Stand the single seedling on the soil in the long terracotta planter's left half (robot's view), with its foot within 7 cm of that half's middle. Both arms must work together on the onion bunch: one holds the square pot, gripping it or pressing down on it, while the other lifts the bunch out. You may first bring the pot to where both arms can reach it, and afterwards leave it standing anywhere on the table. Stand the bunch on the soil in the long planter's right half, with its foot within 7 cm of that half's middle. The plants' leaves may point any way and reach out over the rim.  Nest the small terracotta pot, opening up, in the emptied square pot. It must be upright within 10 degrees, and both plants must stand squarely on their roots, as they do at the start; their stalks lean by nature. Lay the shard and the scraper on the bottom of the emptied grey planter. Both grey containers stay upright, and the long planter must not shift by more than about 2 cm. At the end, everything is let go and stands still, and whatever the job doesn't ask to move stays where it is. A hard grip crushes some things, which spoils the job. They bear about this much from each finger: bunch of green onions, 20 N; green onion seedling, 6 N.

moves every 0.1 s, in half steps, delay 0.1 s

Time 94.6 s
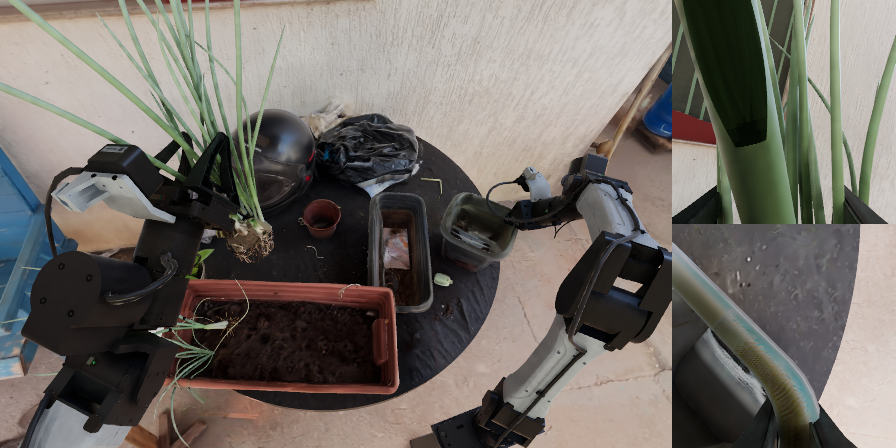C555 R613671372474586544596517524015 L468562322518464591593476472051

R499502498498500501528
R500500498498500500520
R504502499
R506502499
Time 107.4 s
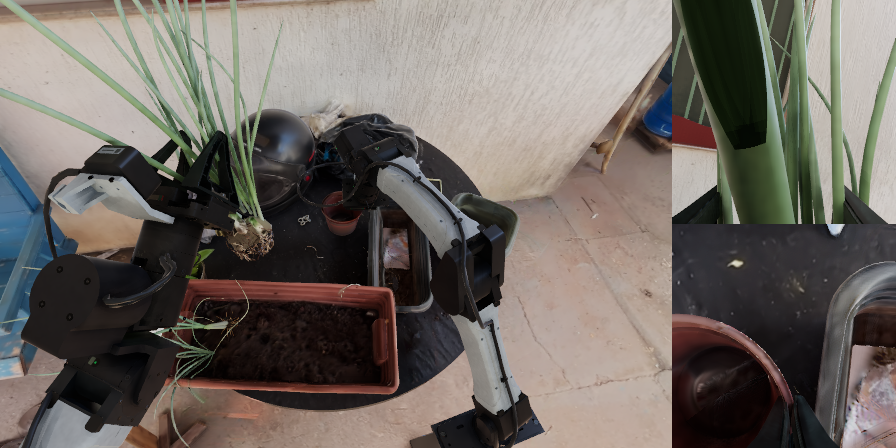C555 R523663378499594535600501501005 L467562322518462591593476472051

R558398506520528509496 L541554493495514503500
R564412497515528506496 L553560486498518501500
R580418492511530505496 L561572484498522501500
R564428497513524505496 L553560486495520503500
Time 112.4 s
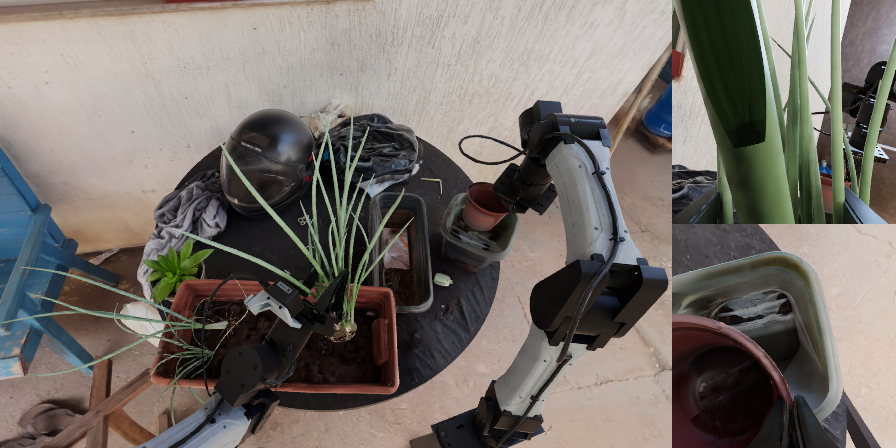C555 R600644360518596519573500432005 L504620313552463577575476438051

R490582498494508501496 L500526500
R491594487492510500496 L500528502
R491574486492508500496 L500520502
R490570481494506501496 L500518502
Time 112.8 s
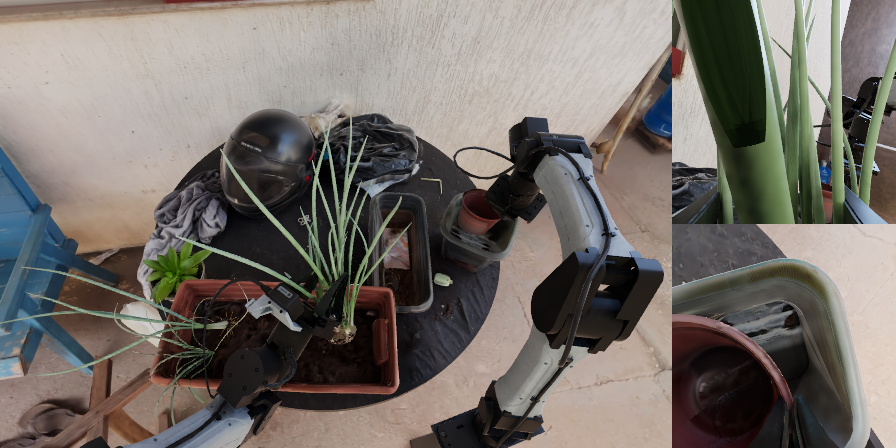C555 R600656362519596519571500430005 L504623313552463577575476438051

R491568486 L500520500
R490564481494504501496 L500518502
R490558481494504501496 L500512502
R491550486 L500504500
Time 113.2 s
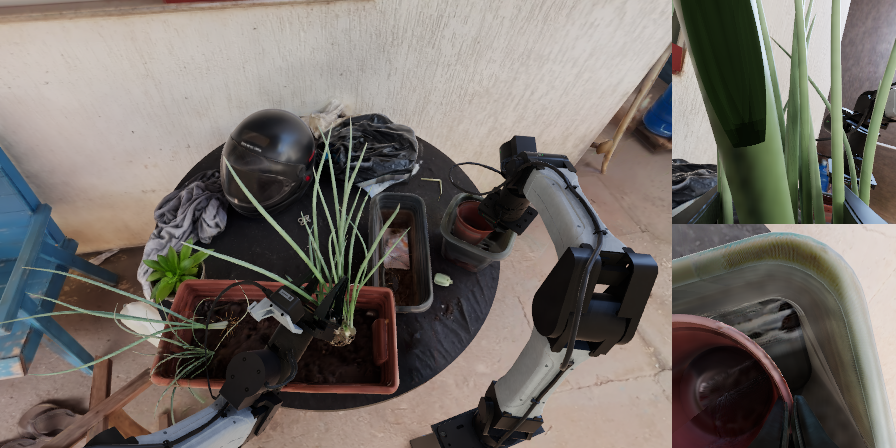C555 R600664362519596519570500429005 L504626313552463577575476438051

R490546483
R490536483494502501496
R490532483
R491530486
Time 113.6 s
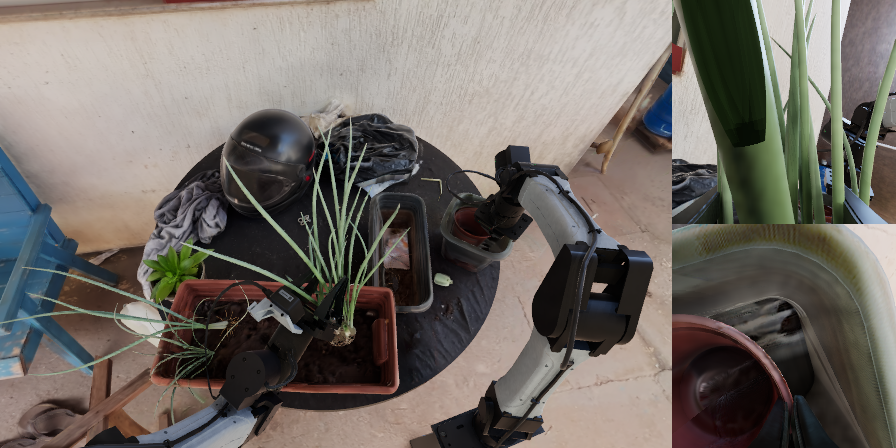C555 R600671362519596519570500429005 L504626313552463577575476438051

R490534483
R489532485
R489532485
R491532486
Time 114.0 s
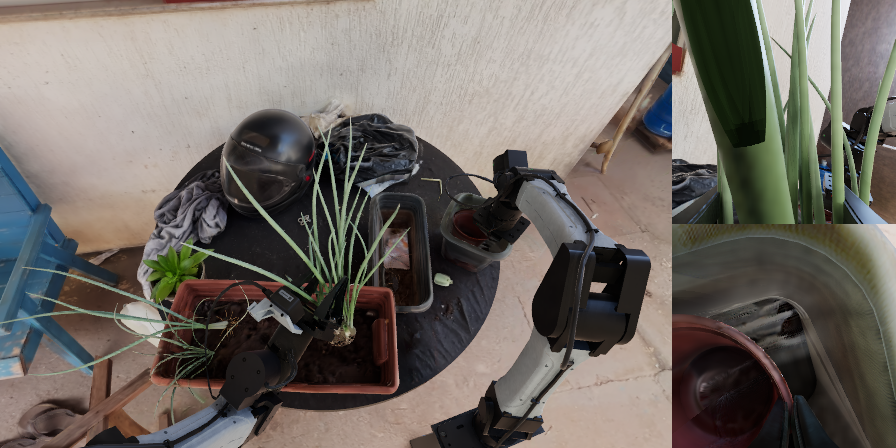C555 R600673362519596519570500429005 L504626313552463577575476438051

R492530484494502501496
R492526484494502501496
R492522484494502501496
R492520484494502501496
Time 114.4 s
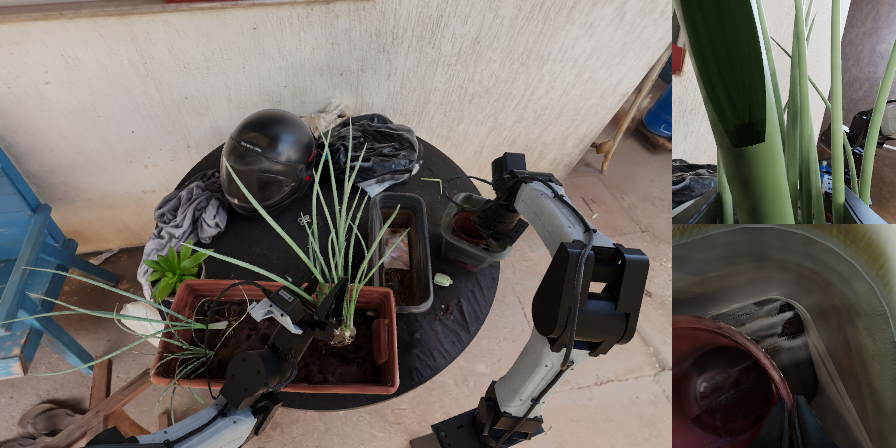C555 R600675362519596520570500429005 L504626313552463577575476438051

R492520484494502501496
R492518484494502501496
R493512488
R495506495
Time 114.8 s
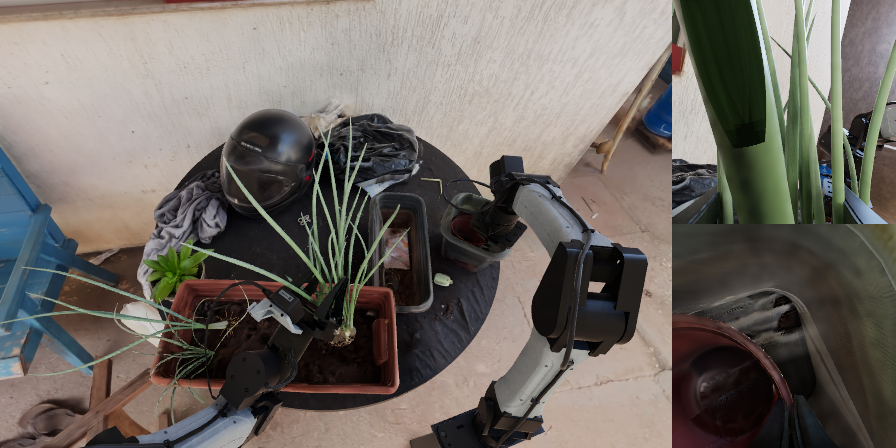C555 R600676360519596518570499429005 L504626313552463577575476438051

R497504497
R499502498
hold
hold
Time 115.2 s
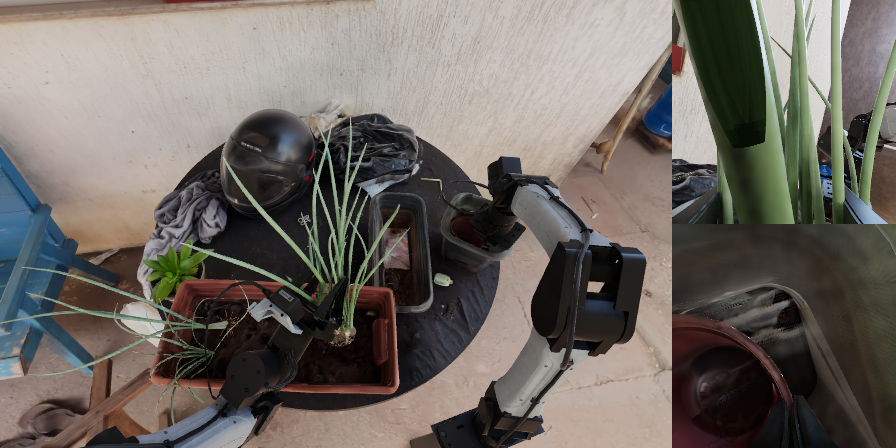C555 R599677360519597517570499428005 L504626313552463577575476438051

hold
R500502498500500500514 L500502500500500500514
R500502498500500500507 L500502500500500500510
L500500502500498500505
L498494501
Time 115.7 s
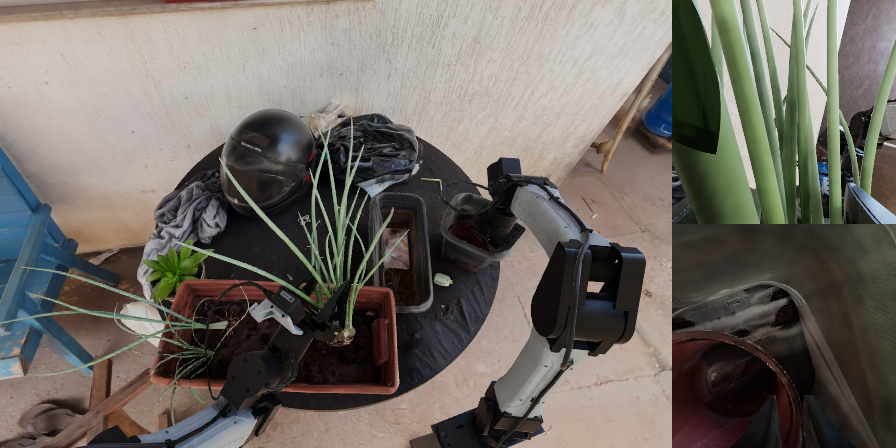C555 R599677359519597517569499428013 L504627313552464577575476438061

L498494501
L498494501
L498494501
L498494501
L498494501
L498494501
L498494500
L498494501
L500494500
L500494500
L500494500
L500494500
L500494500
L500494500
L500494500
L500494500
L500496500
L500494500
L500494500
L500494500
L500496500
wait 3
R500474500 L485498478498502501500
R500450500 L471498458493500504500
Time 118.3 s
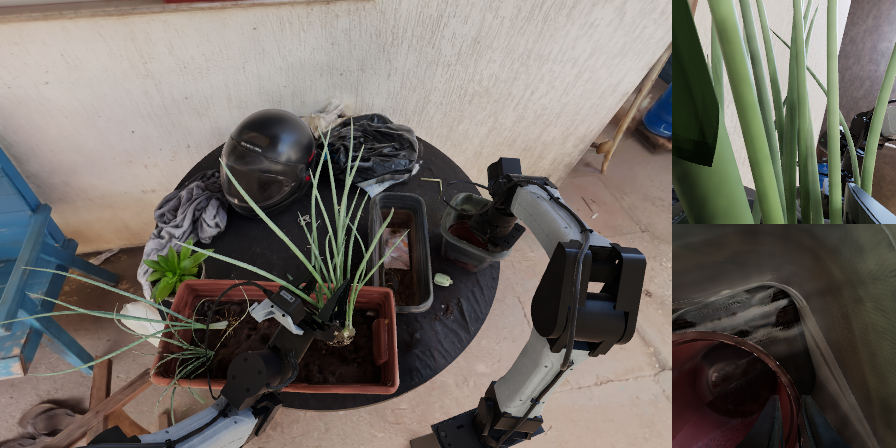C555 R599677359519597517569499428011 L504626313552464577575476438061

R501420506 L458500436488500507500
R502400519508500500500 L451504431486500507500
R502424519508500500500 L467512451490500506500
R501426515508500500500 L473512457483500510500
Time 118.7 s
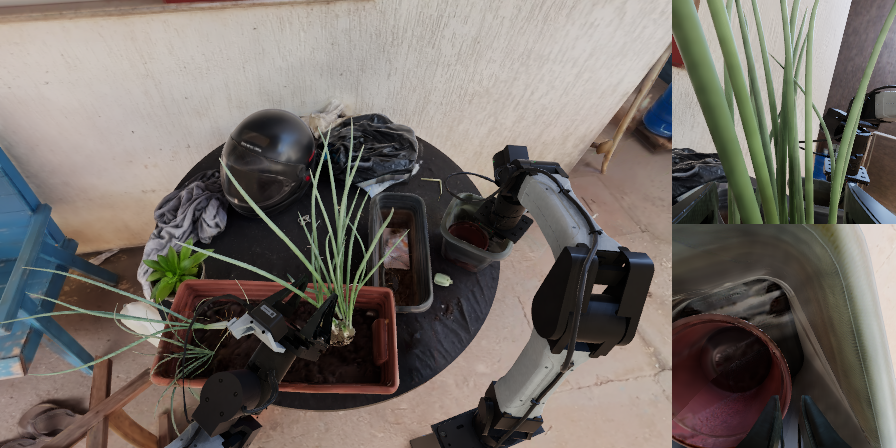C555 R599667358519597515569497428011 L497622304553468579576476439061

R499424506 L475524459471500520500
R500438508 L476510463478500513500
R499440504 L474490461486500509500
R496446489 L481510469476500513500
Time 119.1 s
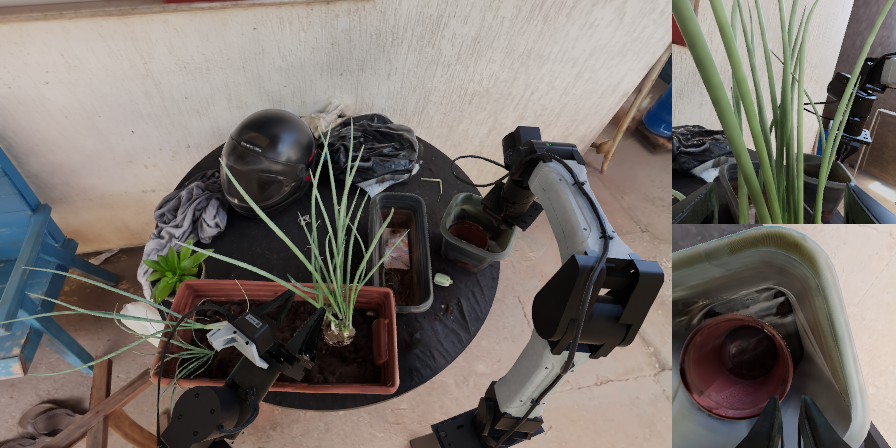C555 R599657358519597516569498428011 L493622298555483582578475442061

R496438489 L481500469478500513500
R497450497 L487478478491500504500
R497456497 L488472481491500502500
R496464493 L488486481486500505500
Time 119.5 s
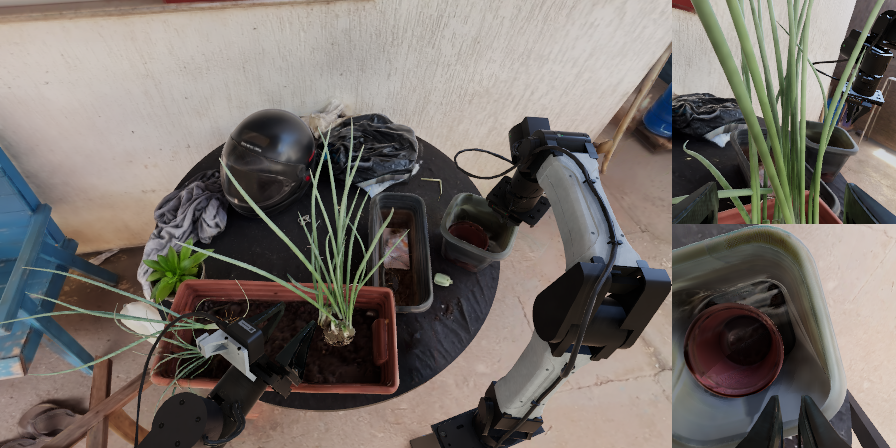C555 R599650356519597516569498428011 L490623293556498583580476445061

R496464493 L489484479486500505500
R495466495 L490478481491500502500
R497468497 L493480486491500502500
R496476499 L495488488491498502500
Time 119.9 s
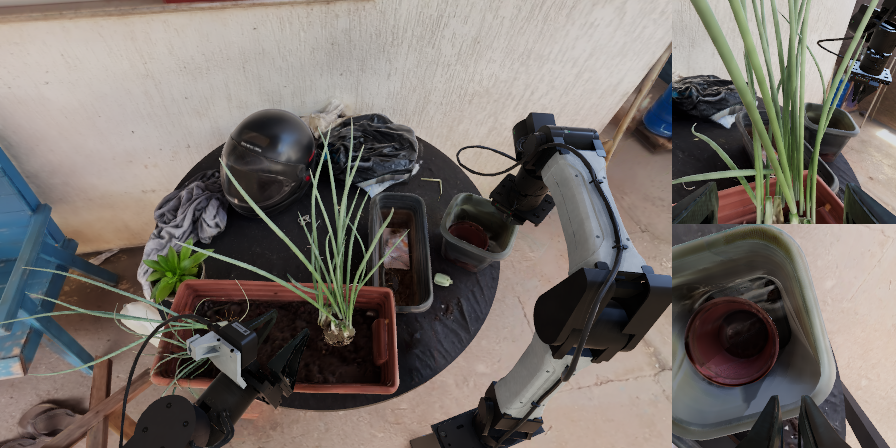C555 R598646354519597516569498428011 L488621289556508582581476447061

R495480503 L495488488491498502500
R497484503 L492490490489498502500
R497486503 L494488492492498500500
R497488503 L499490498
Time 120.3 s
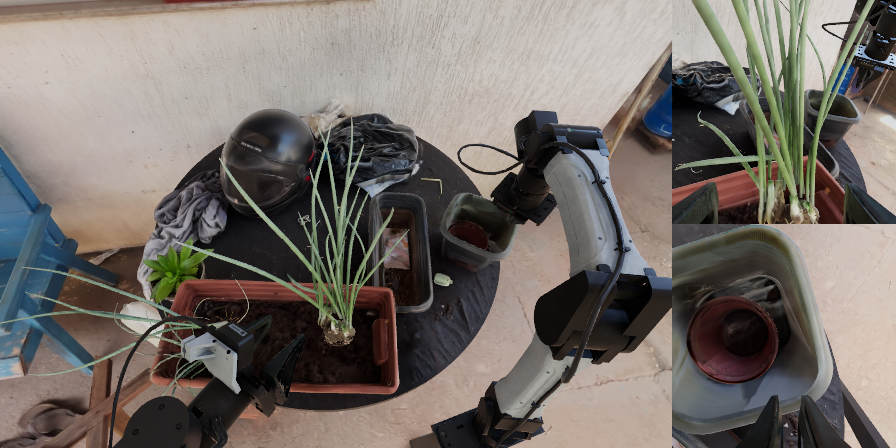C555 R598645354519597516569498428011 L486620287555514582582477448061

R497488503 L500494500
R497490503
R497496503
R498500501
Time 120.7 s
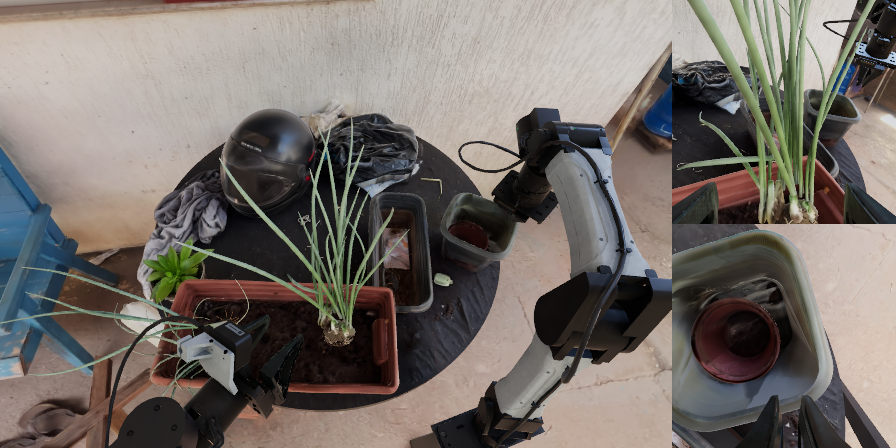C555 R598644354519597517569499428011 L486619287555515582583477449061

hold
hold
hold
hold
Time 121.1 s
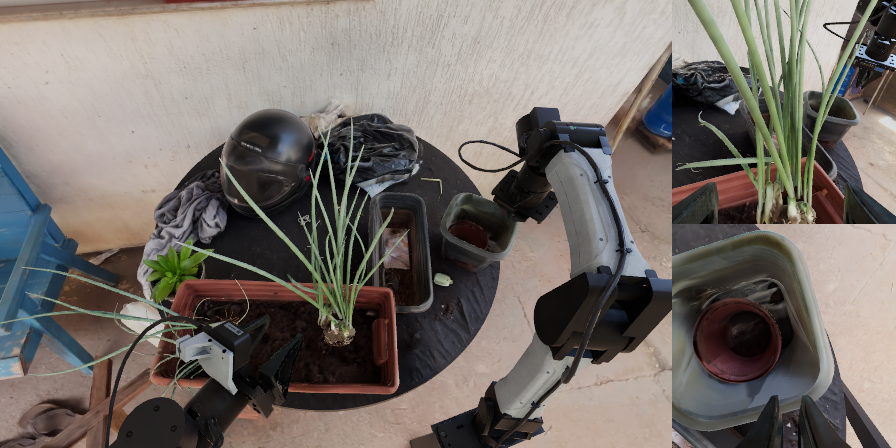C555 R598643354519596518569499428011 L486619287555514582582475449061

L501504502
hold
L501504502
hold
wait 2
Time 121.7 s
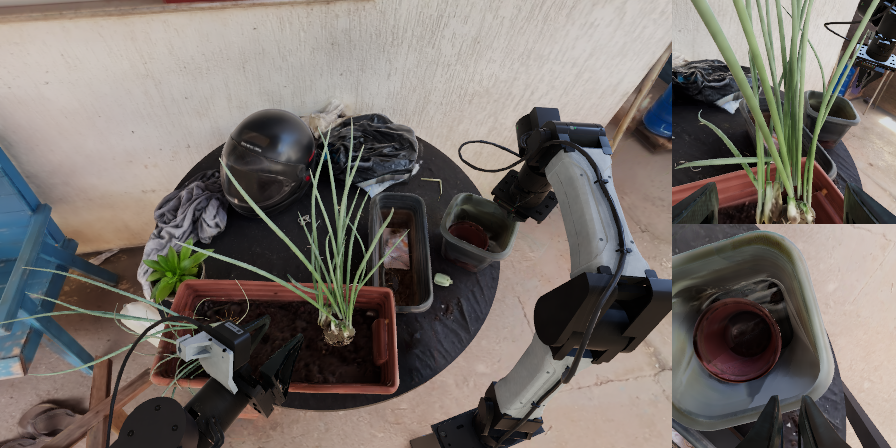C555 R598643354519596518569499428011 L486619287555515582582475449061

hold
hold
hold
hold
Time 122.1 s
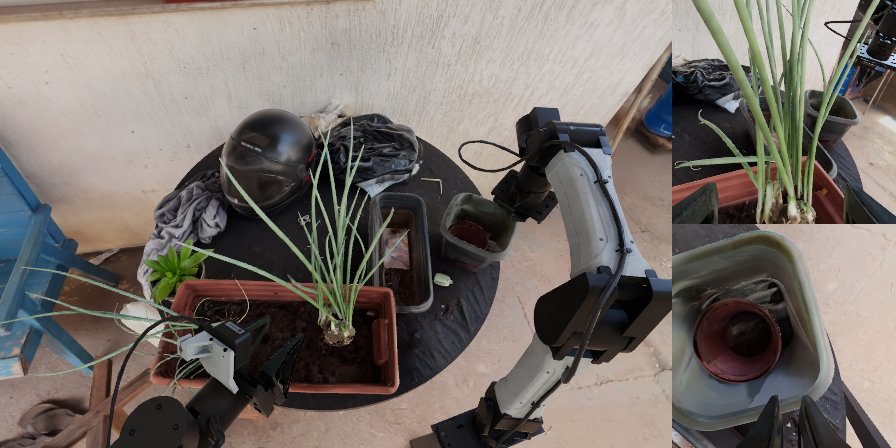C555 R598643354519596518569499428011 L486619287555515582582475449061

hold
hold
hold
hold
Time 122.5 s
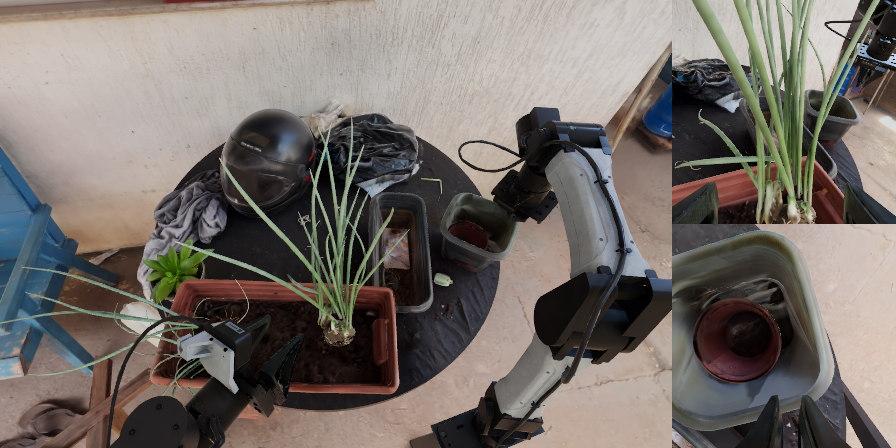C555 R598643354519596518569499428011 L486619287555515582582475449061

done
